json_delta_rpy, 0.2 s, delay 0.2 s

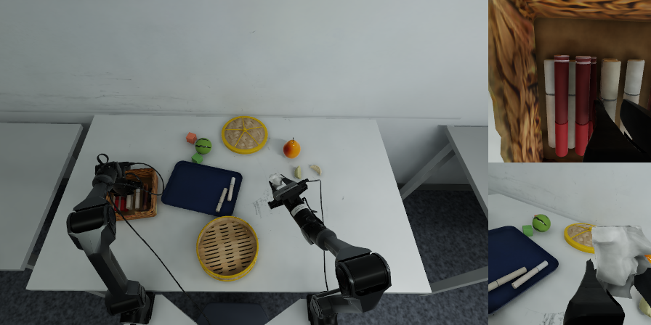R 376 -156 182, 87 43 -23, 47 -87 15, 43. L 391 415 39, 12 5 -99, 15 -99 -3, 23. Camera -103 -31 1045, 54 -1 -84, 1 -100 2

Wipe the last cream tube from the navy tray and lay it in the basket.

{"right": {"grip": 0.38}, "left": {"position": {"x": -3.3, "y": -2.8, "z": 22.1}, "grip": 0.23}}
